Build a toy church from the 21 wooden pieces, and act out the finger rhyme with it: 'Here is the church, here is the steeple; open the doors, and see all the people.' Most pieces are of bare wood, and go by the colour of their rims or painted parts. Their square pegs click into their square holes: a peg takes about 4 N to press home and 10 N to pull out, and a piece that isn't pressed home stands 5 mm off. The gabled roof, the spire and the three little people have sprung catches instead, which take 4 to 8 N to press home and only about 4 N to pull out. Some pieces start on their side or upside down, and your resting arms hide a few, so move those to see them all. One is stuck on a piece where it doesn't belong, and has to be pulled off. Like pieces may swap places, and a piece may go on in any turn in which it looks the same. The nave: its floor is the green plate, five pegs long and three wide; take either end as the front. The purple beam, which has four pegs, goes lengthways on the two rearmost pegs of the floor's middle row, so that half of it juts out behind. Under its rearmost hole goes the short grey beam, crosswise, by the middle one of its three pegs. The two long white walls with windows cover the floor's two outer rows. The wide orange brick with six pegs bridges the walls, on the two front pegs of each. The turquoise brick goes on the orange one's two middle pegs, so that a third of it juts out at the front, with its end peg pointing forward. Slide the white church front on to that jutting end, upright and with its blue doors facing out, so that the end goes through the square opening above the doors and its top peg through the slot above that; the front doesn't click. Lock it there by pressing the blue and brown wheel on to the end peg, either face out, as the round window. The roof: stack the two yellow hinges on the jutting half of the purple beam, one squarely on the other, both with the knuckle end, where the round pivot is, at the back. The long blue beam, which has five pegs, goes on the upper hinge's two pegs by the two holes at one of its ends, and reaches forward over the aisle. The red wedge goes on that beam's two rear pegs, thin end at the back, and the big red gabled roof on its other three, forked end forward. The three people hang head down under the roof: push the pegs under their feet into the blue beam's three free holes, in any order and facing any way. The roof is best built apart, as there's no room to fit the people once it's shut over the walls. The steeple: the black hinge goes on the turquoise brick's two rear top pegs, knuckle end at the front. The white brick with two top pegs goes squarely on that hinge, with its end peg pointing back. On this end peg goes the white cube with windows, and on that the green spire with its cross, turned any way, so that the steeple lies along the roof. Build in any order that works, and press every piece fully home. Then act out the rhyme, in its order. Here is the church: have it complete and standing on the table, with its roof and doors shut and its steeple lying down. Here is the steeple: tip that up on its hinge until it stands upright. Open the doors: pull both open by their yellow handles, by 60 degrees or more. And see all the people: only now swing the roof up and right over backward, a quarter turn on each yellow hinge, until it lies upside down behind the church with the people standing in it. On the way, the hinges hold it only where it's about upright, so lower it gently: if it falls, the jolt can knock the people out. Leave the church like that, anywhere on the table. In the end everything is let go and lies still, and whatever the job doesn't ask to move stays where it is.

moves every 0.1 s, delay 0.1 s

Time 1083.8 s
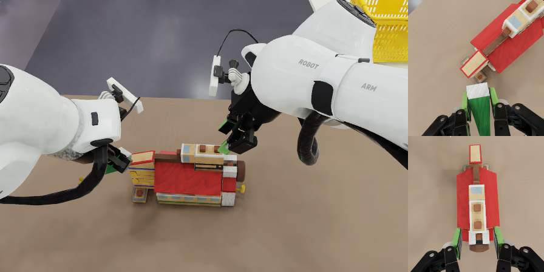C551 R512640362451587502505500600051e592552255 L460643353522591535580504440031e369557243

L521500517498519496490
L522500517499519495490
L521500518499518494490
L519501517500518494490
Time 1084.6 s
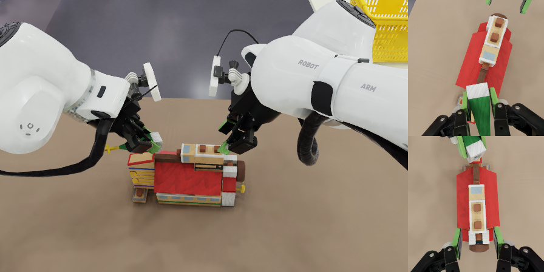C551 R512640362451587502505500600051e592552255 L475643363548586516541494409031e372557264

L502510500503517491490
L501511500503517491490
L502511500504516490490e484511520
L504511500504515491490e486512520
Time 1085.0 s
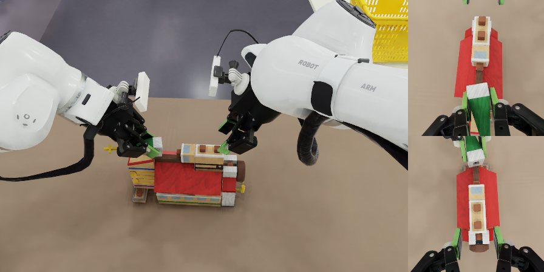C551 R512640362451587502505500600051e592552255 L475648363562578505514495401031e365561273

L506509500504513491490
L509505500503508494490
L509502501501504497490
L509501501501502500490
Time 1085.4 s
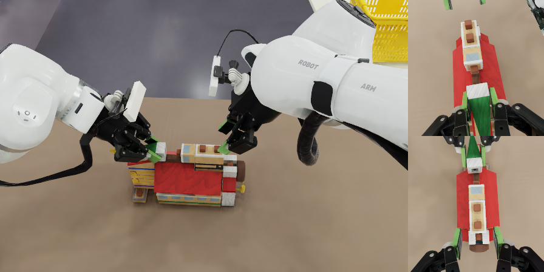C551 R512640362451587502505500600051e592552255 L477652363570571498498499400031e360565281

L509501501501502500490
L504501502
L504500501
L507499501
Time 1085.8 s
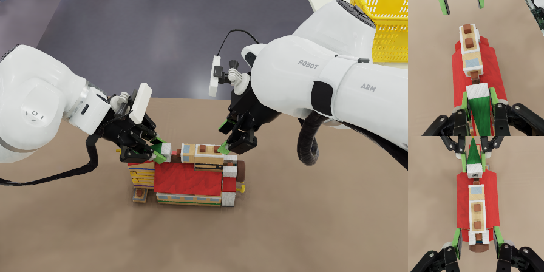C551 R512640362451587502505500600051e592552255 L480652363570571497496500400031e361566283

L507499501
L503500502
hold
hold
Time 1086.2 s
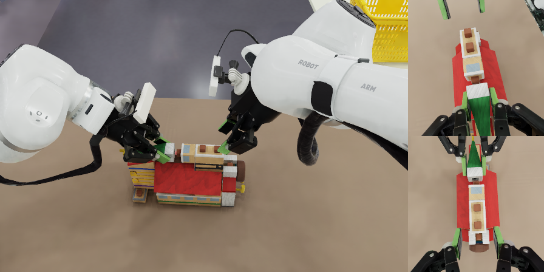C551 R512640362451587502505500600051e592552255 L482652363571571497496500400031e362566283

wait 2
R496504501
R493508501
R489516502
R488518502
R491513501
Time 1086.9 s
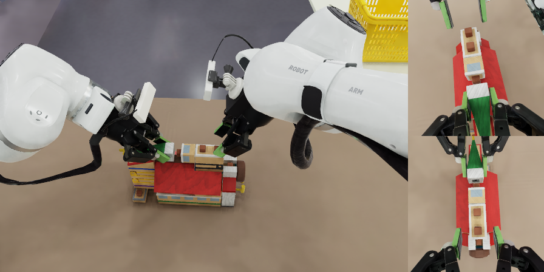C551 R510643362451587502505501600051e591553257 L482652363571571497496500400031e362565283

R494510500
R495509500
R495511500
R495510501
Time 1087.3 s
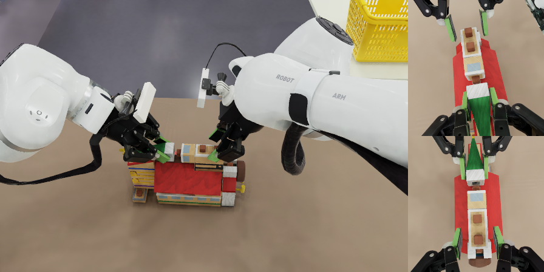C551 R507648362451587502505501600051e590553260 L482652363570571497496500400031e362565283

R496506501
R496506501
R495507500
R496508501
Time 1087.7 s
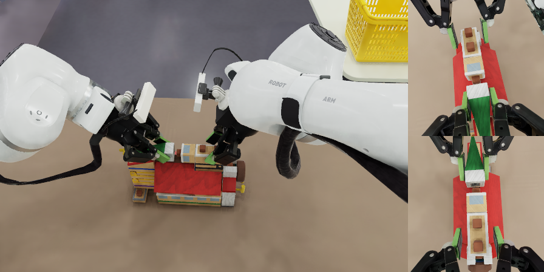C551 R505651362451587502505501600051e589554262 L482652363570571497496500400031e362565283

R497505501
R499502501
hold
hold
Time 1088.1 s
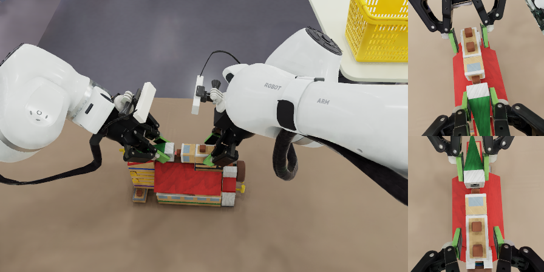C551 R504652362451587502505501600051e588554263 L482652363570571497496500400031e362565283

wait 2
R500500500501500500460
R500500500501500500460
R500501499500500500460
R501500499500500500460
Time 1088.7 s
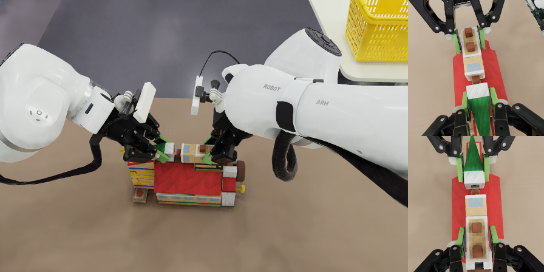C551 R504652362451587502505500600036e588554263 L482652363570571497496500400031e362565283

R500500500500500500468
R500500500500500500468
R500500500500500500468 L501501500501501500490
L502502501
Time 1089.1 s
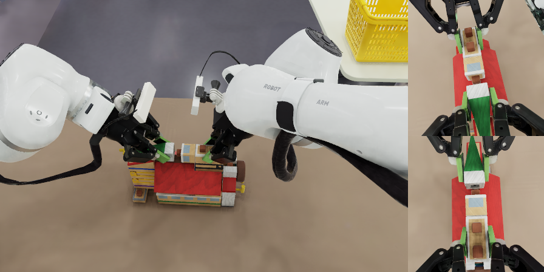C551 R504652362451587502505500600032e588554263 L482652363570571497496500400031e362565283

L502502501
L502502502
L503501501
L504501501
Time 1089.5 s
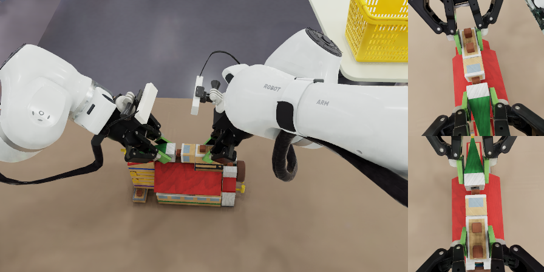C551 R504652362451587502505500600032e588554263 L483652363570571497495501400031e363565284

L505500501
L506500501
L504500501
L503500500
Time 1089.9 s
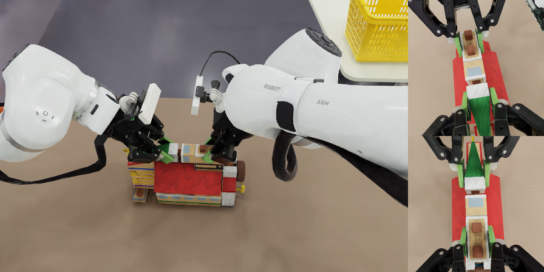C551 R504652362451587502505500600032e588554263 L484653363570571497495501400031e364565285

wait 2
L505500500
L509500500
L511500500
L507500500
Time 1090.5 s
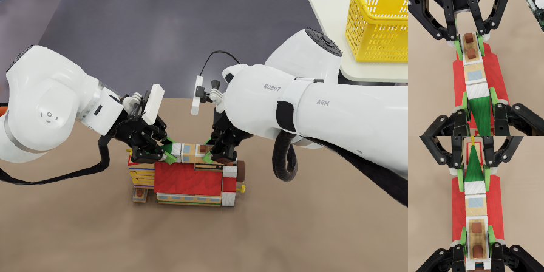C551 R504652362451587502505500600032e588554263 L486653363570571497495501400031e365565285

L507499500
L509499500
L510499499501501500490
R497500499 L511499499
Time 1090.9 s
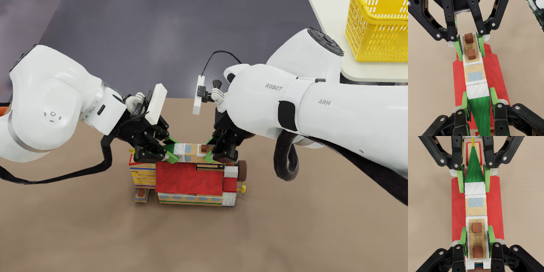C551 R505652363451587503505500600032e589554262 L487653363570571497495501400031e366565286

R496500498 L511499498
R495500498 L510499498
R494500498 L509499497
R494500497 L509499497
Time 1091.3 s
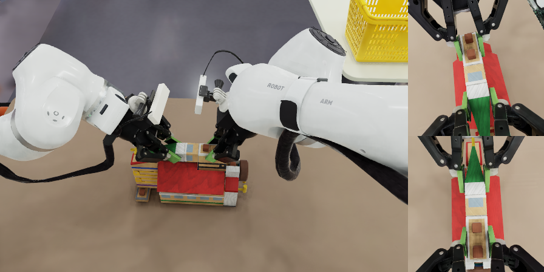C551 R506652363451587503505500600032e589554262 L488653364570572497494502400031e367565286

R494500497 L509499497
R494500497 L509499497
R494500497 L509499497
R494500497 L509499497
R494500497 L509499497
R494500497 L509499497
R494500497 L509499497
R494500497 L509499497
R494500497 L509499497
R494500497 L509499497
R494500497 L509499497
R494500497 L509499497
R494500497 L506499498
R494500497 L503500498
R494500497 L500500499
R494500497 L497500499
R494500497 L496500500
R494500498 L496500500
R496500498
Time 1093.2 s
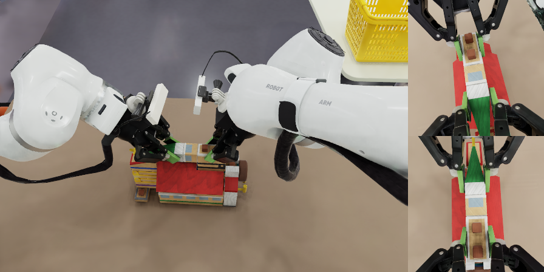C551 R505652363451587503505500600032e589554262 L487653364570571497494501400031e366565286

R497500498
R497500498
R497500498
R497500498
R498500498
R498500499
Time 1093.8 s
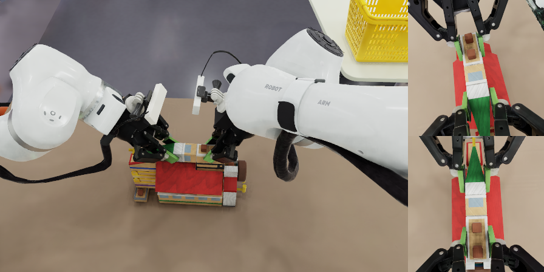C551 R505652363451587503505500600032e588554262 L487653364570571497494502400031e366565286

R498500499
R498500499
R498500499
R498500499
R498500499
R498500499
R499500499500500500519 L500500500500500500521
R500500500500500500519 L500500500500500500521
R500500500500500500519 L500500500500500500521
R502500502500500500514 L500500498499501500513
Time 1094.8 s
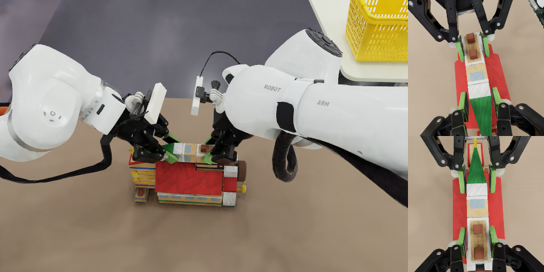C551 R504652362451587502504500600042e588554262 L487653364570571498494502400043e366565286

R505500505501501500505 L498498498
R505500504 L495495499
R503500502 L488489500
L483484499
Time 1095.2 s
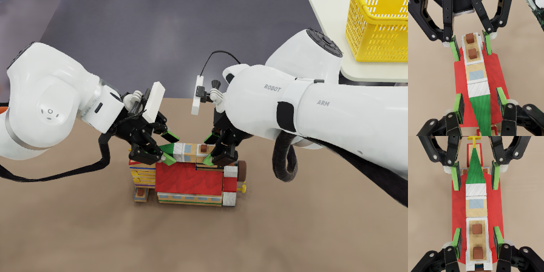C551 R504652362450587503505499600051e588554262 L485651364570571497494502400052e365565285

L478483499500500501500
L477484498500500502500
L474491498500500505500
L472495498499500507500
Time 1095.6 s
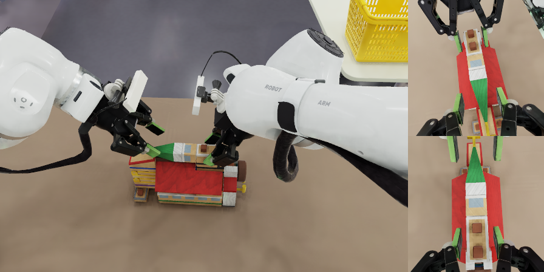C551 R505652362451587503505499600051e589554262 L477645365569572497494502400052e360565279

R502497500 L470499499499500508500
R504494500 L470500499500500509500
R509485500 L470501499500499509500
R513478499 L470501499499499509500
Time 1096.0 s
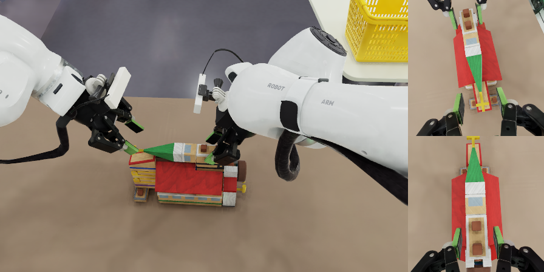C551 R505651363450587504505499600051e589554261 L466644365562578498493502400052e359563273

R510477499499500496500 L470501499499500508500
R505480499499500492500 L470500500500500509500
R494489501499500487500 L470500500500500509500
R489494502499500486500 L470500499500499509500
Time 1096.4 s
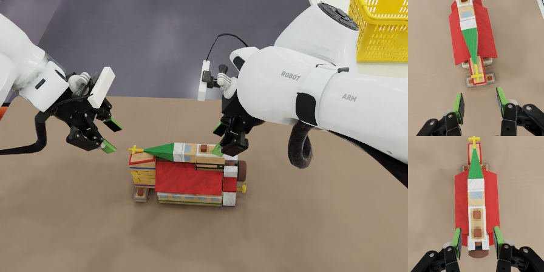C551 R509643362454589503505499600051e591553257 L454644366553585498494502400052e358562267

R485499503499500484500 L470501500499499509500
R485499503500500483500 L470501500499500509500
R486497502500501483500 L470500500499500508500
R485497502500501484500 L470500500500500508500
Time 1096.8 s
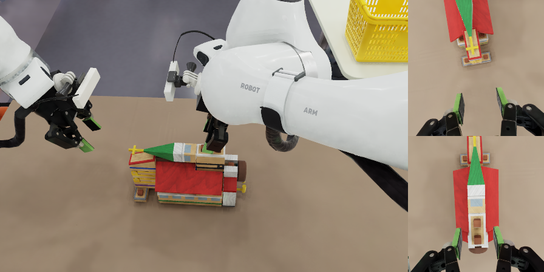C551 R503641362477597502504499600051e586555265 L440645366541591499494501400052e359561263

R486498503499500484500 L470500499500500509500
R486499504499500484500 L471500499500500509500
R486498503500501485500 L470499499500499508500
R487497503500501485500 L469500499500499508500
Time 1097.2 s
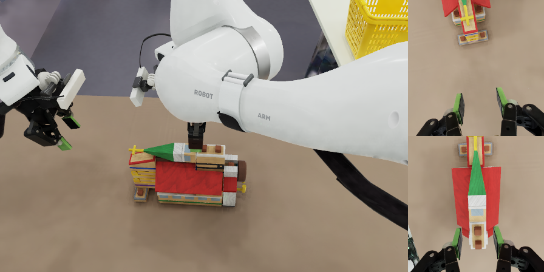C551 R498641363499600500504500600051e579559274 L427644367530596500494501400052e359561259

R488498502500501486500 L470500499499500508500
R487498504500501487500 L471499499499500509500
R491501504500500490500 L470500500500500509500
R494502502500500491500 L470500500500499509500
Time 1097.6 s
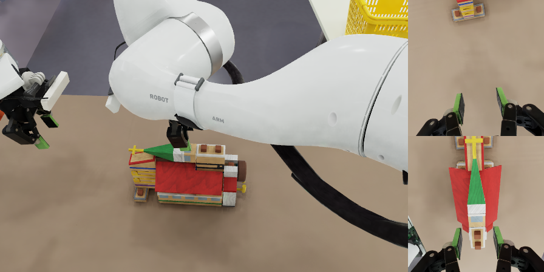C551 R493641363516599500505499600051e571565282 L416644367520598500495501400052e359560257

R497503502500501494500 L472501499499499508500
R498503502501501496500 L476500500499500507500
R499502502501500497500 L482500500500500505500
R501501501 L486500500500500504500
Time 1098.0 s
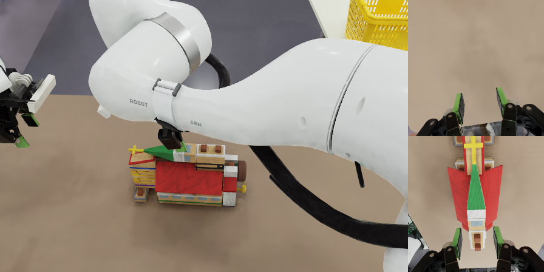C551 R492642363525597500504499600051e565570286 L404644368508600501495501400052e360560255

R499501501 L488500499500500504500e507497497
R500501502 L490500499499500503500e507497498
R501501502 L491501499499500503500
R500501501 L493501499
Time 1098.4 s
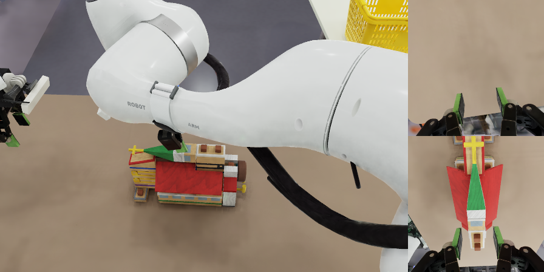C551 R492642363526597500504499600051e565570286 L400644368504600501496501400052e361559254

R500501501 L495500499
R500502501 L494500499500500502500
R500502501 L493500499
R500502501 L494501499500500502500
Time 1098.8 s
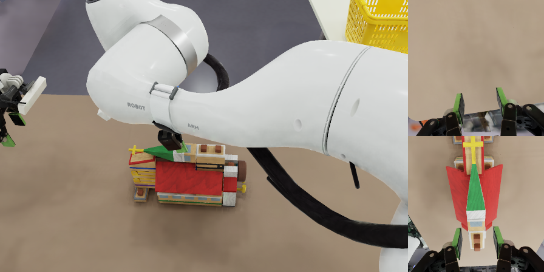C551 R492643364526597500504499600051e565570286 L397644368501600501495501400052e362559254

L497501499
hold
hold
hold
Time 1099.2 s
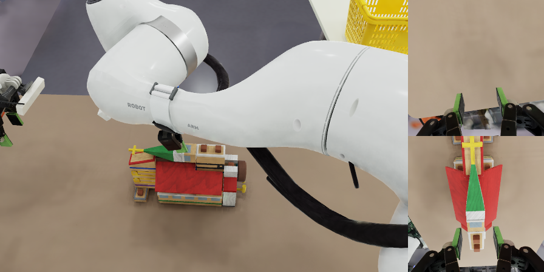C551 R492643364526597500504499600051e564571286 L396644368500600502495502400052e362559254

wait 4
R502506499
R503512498499501500500
R504516498
R504514499
R503511499
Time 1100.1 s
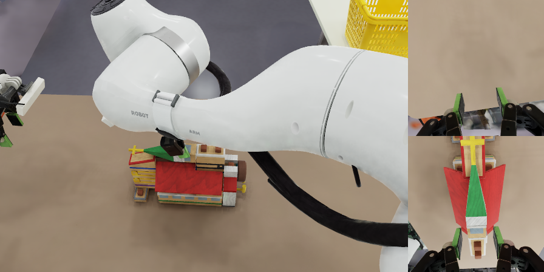C551 R493648363527596499505499600051e565570286 L396644368500600501495501400052e362559254

R503508498
R501506498
R501505499
R502506499
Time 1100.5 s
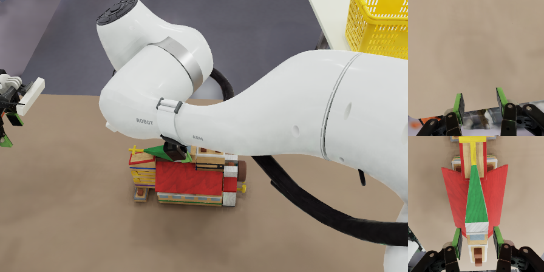C551 R494652363526596499505499600051e566570286 L396644368500600501495501400052e362559254

R502507499
R502506499
R500503499
hold
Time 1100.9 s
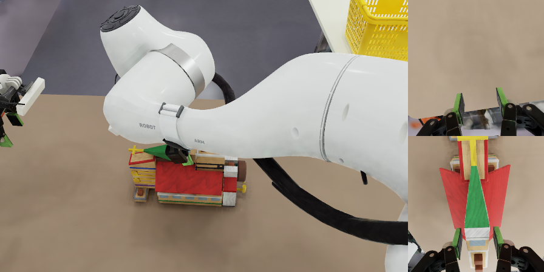C551 R494654363526596499505499600051e566570286 L396644368500600501495501400052e362559254

hold
hold
R500499499500500500460
R500499499500500500460
R500500500500500500460
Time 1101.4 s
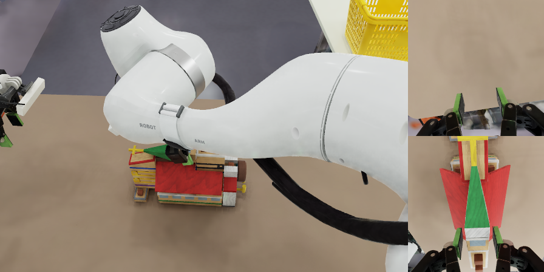C551 R494654363526597499505499600044e566570286 L396644368500600501495501400052e362559254

R500500500500500500460
R500500500500500500468
R500500500500500500468
R501499500500500501468
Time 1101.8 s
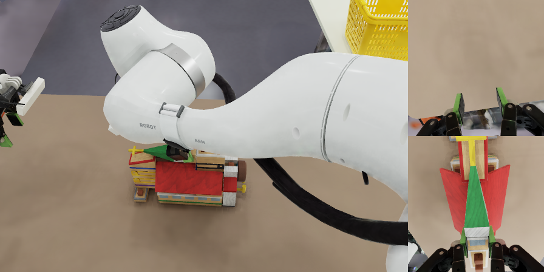C551 R494654363526597499505499600032e567569285 L396644368500600501495501400052e362559254

R501498499500500503490
R502496499500500507490
R502494499500500511490
R504491499500500515490
R505490499500500517490
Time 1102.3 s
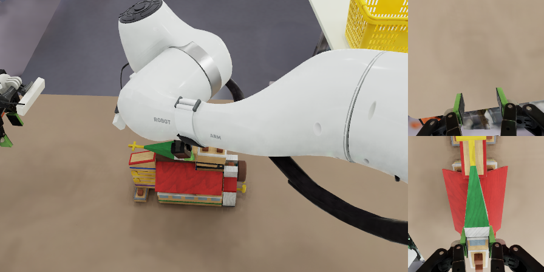C551 R495652363518598499505500600032e570566283 L396644368500600501495501400052e362559254

R506490499501500519490
R506490499501500519490
R507491499501500519490
R507491499501500519490
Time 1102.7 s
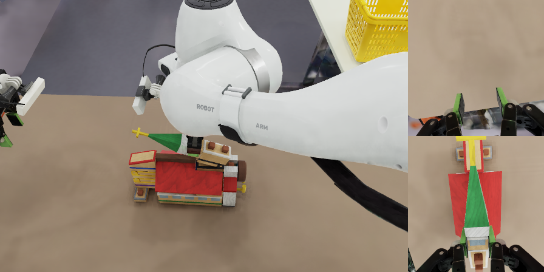C551 R497648363492600501506500600032e580559274 L396644368500600501495501400052e362559254

R508492499501500520490
R508492499501500520490
R509493499500499520490
R509494499500499519490
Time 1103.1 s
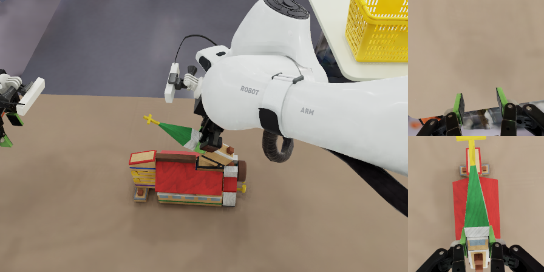C551 R500644363465594503506499600032e587554264 L396644368500600501495501400052e362559254

R510495499501500519490
R510495499501500519490
R511496499501500520490
R511497499500499520490
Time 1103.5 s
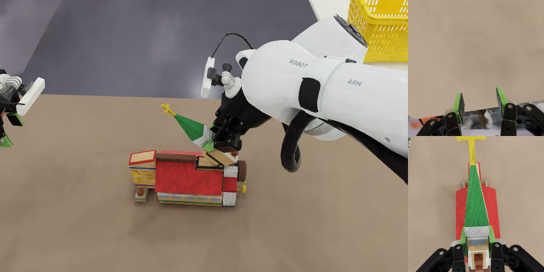C551 R504642363442581504506500600032e591553257 L396644368500600501495501400052e362559254

R511498499501500519490
R511499499501500519490
R512500499501500519490
R512501499501499518490
